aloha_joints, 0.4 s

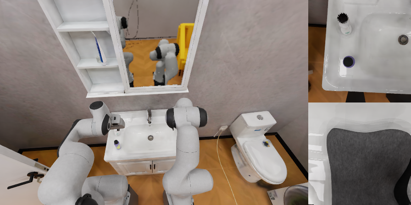R joints 0 39 -10 -120 -1 165 33, 583 -340 21, 10 -14 -99, 8 -99 14, 78. L joints 1 -38 1 -158 -1 121 45, 339 224 318, 3 -2 -100, 4 -100 2, 77. Camera -122 -40 1116, 65 -4 -76, -7 -100 0
[0.013, -0.670, 0.015, -2.751, -0.014, 2.115, 0.782, 0.99, -0.009, 0.674, -0.179, -2.090, -0.024, 2.876, 0.577, 1.00]

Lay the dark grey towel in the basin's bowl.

[0.013, -0.670, 0.015, -2.751, -0.014, 2.115, 0.782, 1.00, 0.006, 0.766, -0.197, -2.033, -0.029, 2.918, 0.598, 1.00]
